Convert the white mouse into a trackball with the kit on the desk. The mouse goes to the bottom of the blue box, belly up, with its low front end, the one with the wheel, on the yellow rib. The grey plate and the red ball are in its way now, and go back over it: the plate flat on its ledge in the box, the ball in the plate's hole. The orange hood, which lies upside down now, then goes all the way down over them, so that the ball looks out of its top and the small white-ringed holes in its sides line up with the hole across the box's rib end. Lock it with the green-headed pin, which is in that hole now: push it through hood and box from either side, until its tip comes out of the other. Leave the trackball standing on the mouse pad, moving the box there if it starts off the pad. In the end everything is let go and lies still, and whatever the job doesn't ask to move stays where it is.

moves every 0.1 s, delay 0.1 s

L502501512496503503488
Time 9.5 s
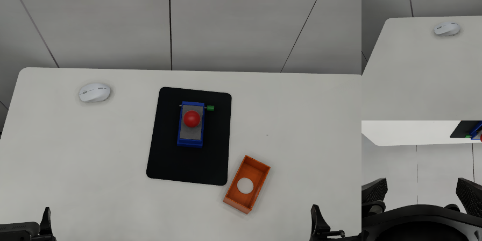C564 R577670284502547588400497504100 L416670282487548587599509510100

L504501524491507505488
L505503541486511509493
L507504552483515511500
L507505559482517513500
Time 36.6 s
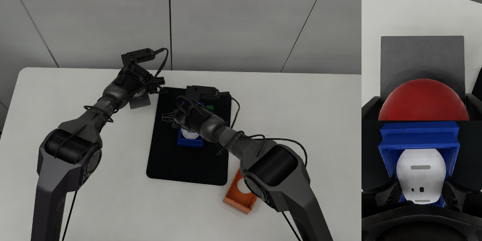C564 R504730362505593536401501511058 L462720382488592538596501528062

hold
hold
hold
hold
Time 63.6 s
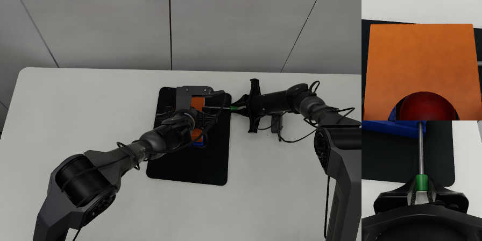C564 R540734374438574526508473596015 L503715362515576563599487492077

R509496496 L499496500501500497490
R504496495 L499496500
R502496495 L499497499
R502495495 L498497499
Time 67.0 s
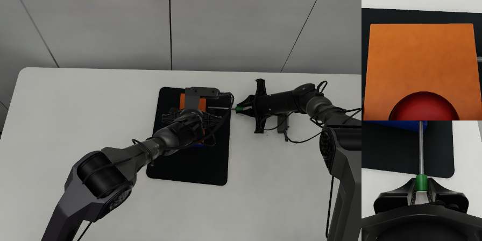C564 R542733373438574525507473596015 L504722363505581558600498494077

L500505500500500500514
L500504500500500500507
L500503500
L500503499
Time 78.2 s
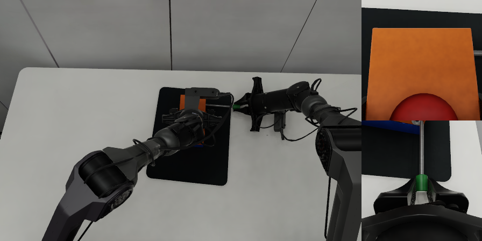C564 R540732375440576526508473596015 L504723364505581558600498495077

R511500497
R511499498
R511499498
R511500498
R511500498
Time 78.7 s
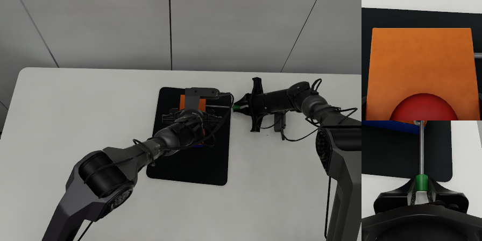C564 R540732374440575525507473596015 L504723364505581558600498495077

R510500499
R509500501
R508500502
R506500502
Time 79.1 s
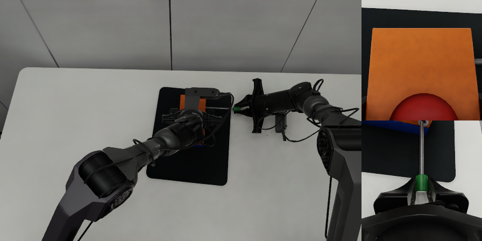C564 R541733373439575524506474596015 L504723364505581558600498495077

R504499502
R502499502
R501498503
R502498503
R501499502
R501499502
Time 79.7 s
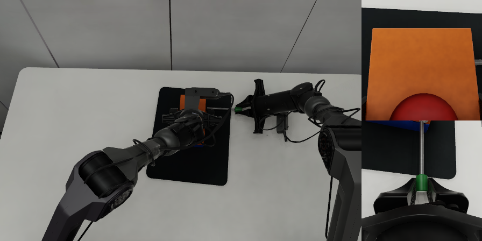C564 R542733373439576524506474596015 L504723364505581558600498495077

R501498502
R500498501
hold
hold
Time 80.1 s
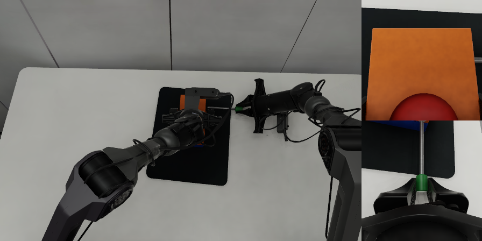C564 R542733373439576525506474596015 L504723364505581558600498495077

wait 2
R499499499
R498498498
R497497498
R497497497500500499490
R495498498
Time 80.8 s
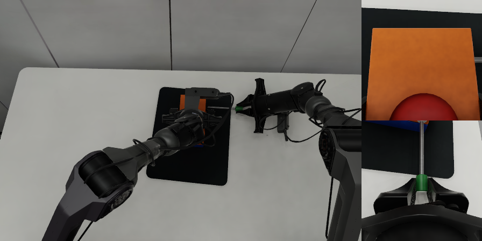C564 R542732373440576525507473596015 L504723364505581558600498495077

R494499498
R493501499
R491501499
R490502499
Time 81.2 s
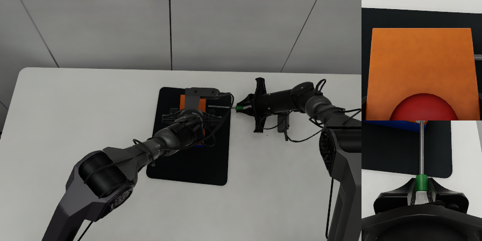C564 R542731373440576526507473596015 L504723364505581558600498495077

R490502499
R490502500
R490503501
R490503501
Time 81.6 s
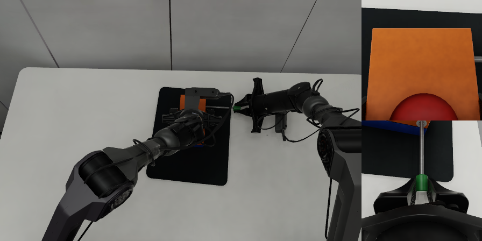C564 R540731373441576526507473596015 L504723364505581558600498495077

R490503501
R490503500
R490503500
R490503499
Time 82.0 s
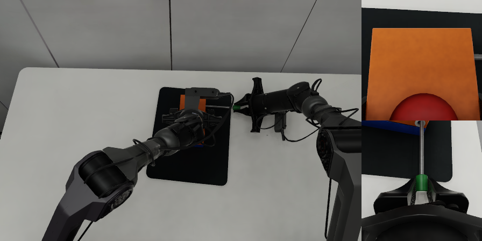C564 R540731374441576527507472596015 L504723364505581558600498495077

R490503499
R490503499
R490503499
R490503499
R491502498
R491501497
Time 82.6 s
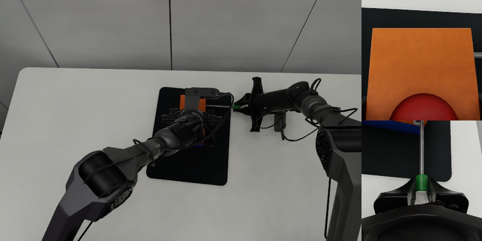C564 R540732374442577527508472596015 L504723364504581558600498495077

R492501497
R492501497
R492500497
R492500496
R492500496
R492500496
R492500496
R492500496
R497501496
R501501496
R505502496
R508502496
R509502496
R510502496
R510501496
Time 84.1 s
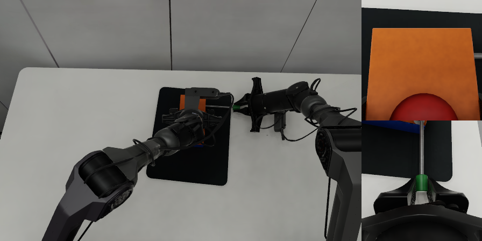C564 R540733374441577526507473596015 L504723364504581558600498495077

R510501497
R511501499
R512501500
R512501500
R511501500
R510501499
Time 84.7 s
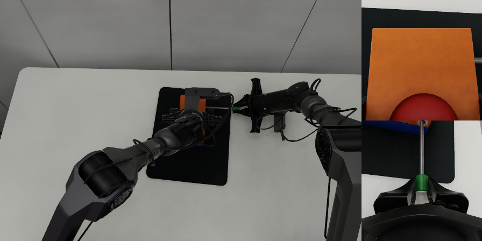C564 R540732373440576525505473596015 L504723364504581558600498495077

R508501500
R506501500
R503500500
hold
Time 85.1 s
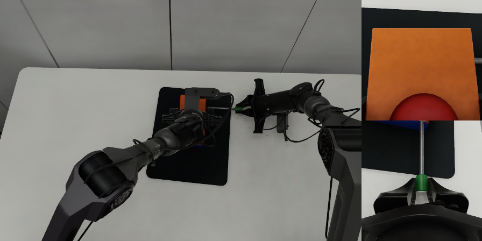C564 R542733373440576525506473596015 L504723364504581558600498495077

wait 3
R498498499
R496496497500500499490
R495496498
R494496500
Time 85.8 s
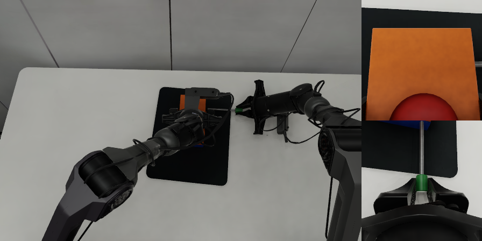C564 R542733372440576524506474596015 L504723364504581558600498495077

R494496502
R492497502
R492497503
R492497503
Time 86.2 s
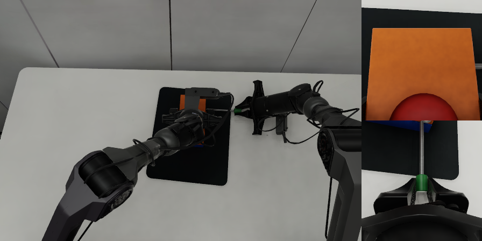C564 R540733372440576524506475597015 L504723364504581558600498495077

R493497504
R493498505
R492498505
R490498505
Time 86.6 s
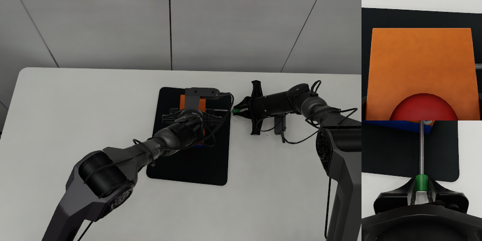C564 R540733372441577524506475597015 L504723364504581558600498495077

R490498504
R490498504
R490498503
R490498503
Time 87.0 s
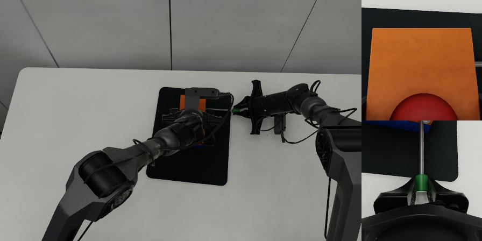C564 R540733372441577525507474596015 L504723364504581558600498495077

R490498503
R490498503
R491498502
R491498500
R491499499
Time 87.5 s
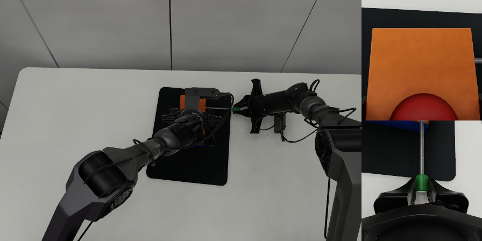C564 R540733374442577526507473596015 L504723364504581558600498495077

R492499498
R492499498
R492499498
R492499498
R492499498
R492499498
R492499498
R492499498
R496498498
R501498499
R504498499
R507497499
R508498499
R508498499
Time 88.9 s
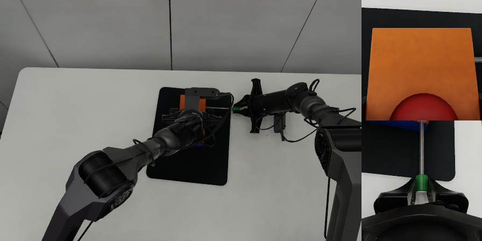C564 R540733374442577526506473596015 L504723364504581558600498495077

R506498498
R505499498
R504499498
R503499499
R503499499
R503499499
R503499498
R503499498
R503499498
R503500498
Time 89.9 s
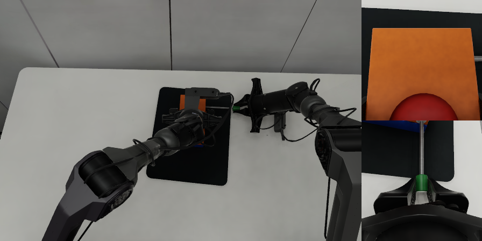C564 R540733374442577526506473596015 L504723364504581558600498495077

R503500499
R504501501
R504501501
R503501500
R502501500
R502501500
R502501500
R502501500
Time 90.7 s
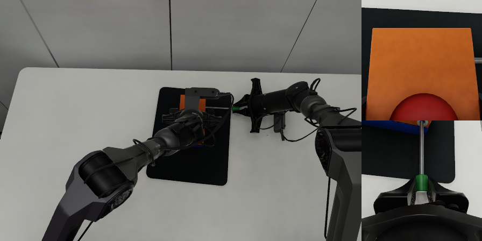C564 R539733373441577525506473596015 L504723364504581558600498495077

R502501500
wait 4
R501501500
R499501501
R498501502
R497500502
R496500502
R495500502
R494500502
R493500503
R492500503
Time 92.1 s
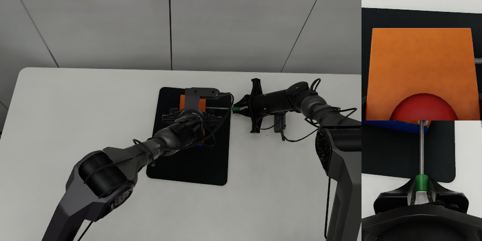C564 R540733373441577525506474596015 L504723364504581558600498495077

R491500503
R492501503
R493501502
R495501502
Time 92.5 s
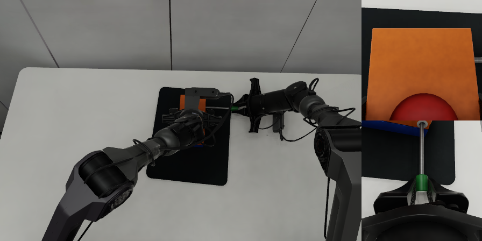C564 R538733373441577525506474596015 L504723364504581558600498495077

R495501502
R495501503
R496501502
R498501501
hold
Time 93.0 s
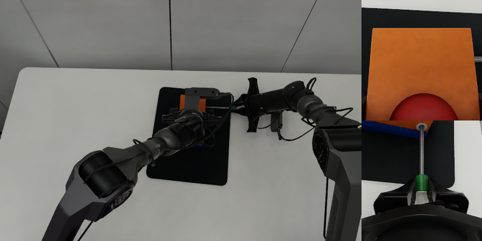C564 R537733374441577525506473596015 L504723364504581558600498495077

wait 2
R495500501
R489500501
R481500501
R476500501
R473500500
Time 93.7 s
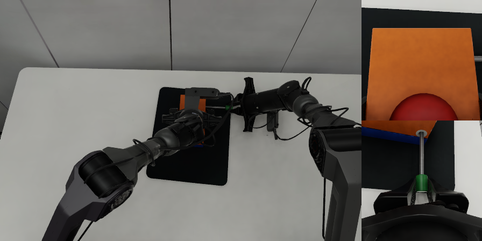C564 R532733374441577525505473596015 L504723364504581558600498495077

R472500500
R474500500
R476500500
R481500500
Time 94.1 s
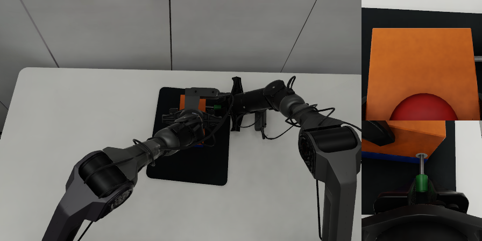C564 R523733375441577525506473596015 L504723364504581558600498495077

R485500500
R490499500
R493499500
R497500500
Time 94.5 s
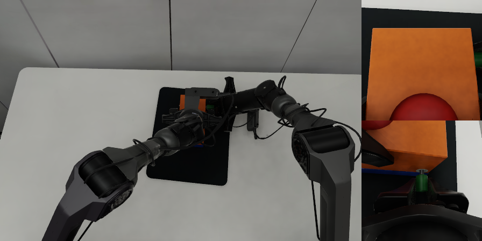C564 R519733375441577525507473596015 L504723364504581558600498495077

hold
hold
hold
R501499500500500499526 L500500500500500500522
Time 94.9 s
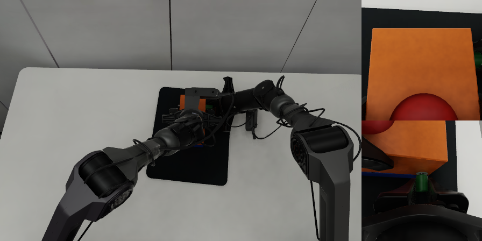C564 R519733375441577525507473596015 L504723364504581558600498495077

R501499500500500499526 L501500500500500500522
R501499500500500499518 L500499501501500499516
L500493504
L500489506502499498500
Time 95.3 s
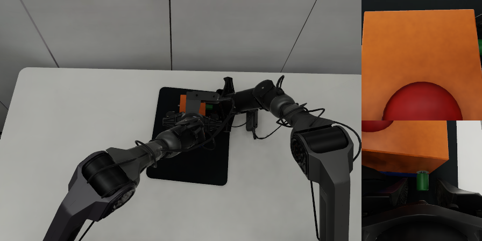C564 R519733375442577525506474596039 L505726362504582557600500494098

L500489506502499498500
L499489506
R504494499 L500484501
R508489498 L500480495
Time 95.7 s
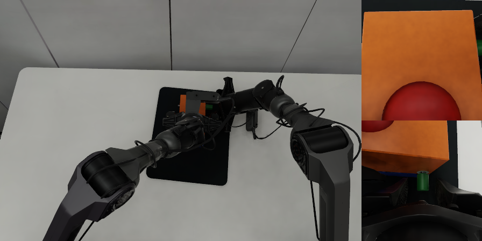C564 R519733375442577525506474596039 L505725362505582557600499494098

R514481495 L499475487
R519475492 L496474480
R524472490 L495474473
R526471489 L495474470
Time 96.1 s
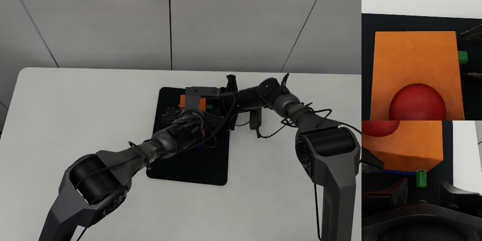C564 R523726374442577526506472596039 L505714359507580560600496494098

R523475489 L496478473
R519480489 L496483477
R513487491 L496491483498499502500
R509492492 L496498488498499502500
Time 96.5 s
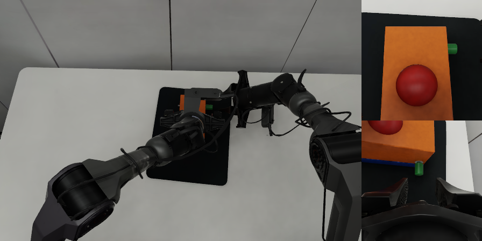C564 R528719372442577526506472596039 L504706353507580560600496494098

R505496494 L496503491498499502500
R504498495 L497505493498500502500
R503498495 L497505494498500502500
R503498495 L498504495498500502500
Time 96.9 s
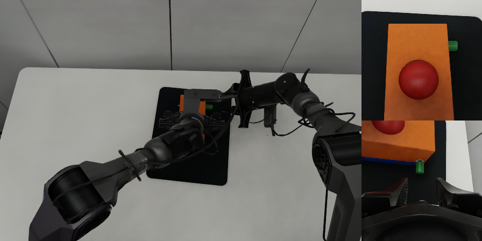C564 R529719371442577526506472596039 L504705352506580560600497494098

R503499495 L498504495
R503499497 L498503495
R502499498 L499503497
L499501498
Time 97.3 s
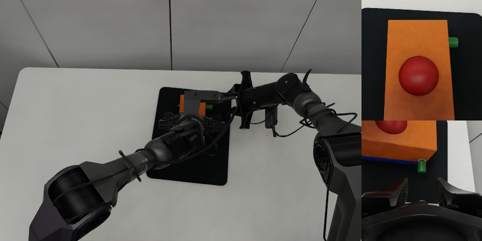C564 R530718370442577525506473596039 L504706351506581559600497494098

hold
hold
hold
hold
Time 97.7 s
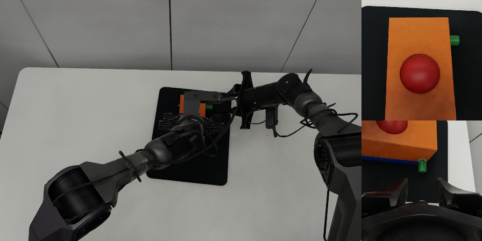C564 R530718370442577525506473596039 L504706351505581559600497494098

hold
hold
hold
hold
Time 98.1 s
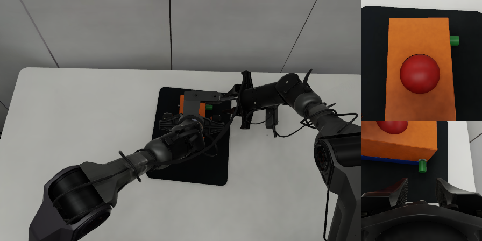C564 R530718370442577525506473596039 L504706351505581559600497494098

hold
hold
hold
hold
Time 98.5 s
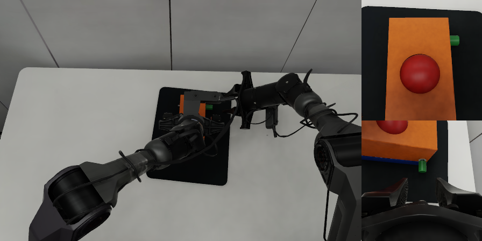C564 R530718370442577525506473596039 L504706351505581559600497494098

hold
hold
hold
hold
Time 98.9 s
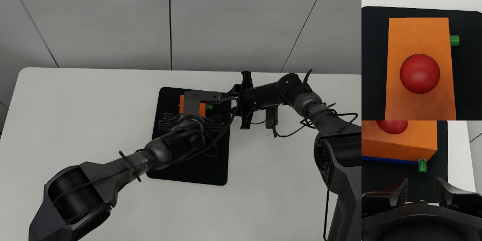C564 R530718370442577525506473596039 L504706351505581559600497494098

done
